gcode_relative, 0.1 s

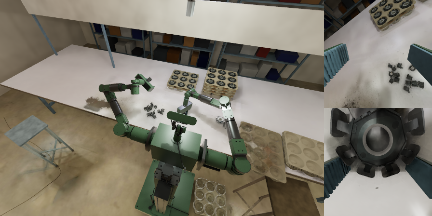R 490 30 17, 1 0 -100, 83 -56 1, 80. L 458 361 359, 78 -3 -63, -35 -85 -40, 86. Camera -407 -39 1101, 63 21 -75, 33 -95 1

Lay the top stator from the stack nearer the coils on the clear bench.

T1 G91 G1 X0.0 Y0.0 Z0.0 A0.0 B0.0 C0.0 S43.7
